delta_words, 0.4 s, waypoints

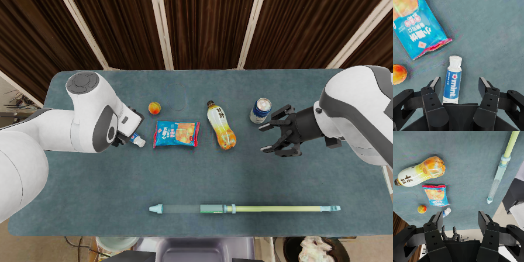R 189 583 215, -62 78 0, -4 -4 -100, 54. L -249 728 287, 0 100 3, -49 2 -87, 58. Camera 859, -1 93 38, 100 1 0

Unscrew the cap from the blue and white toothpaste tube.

R left 26 up 8 away 33 tipnear 2 cw 2 tipleft 4 L left 12 down 10 away 26 tipnear 1 cw 6
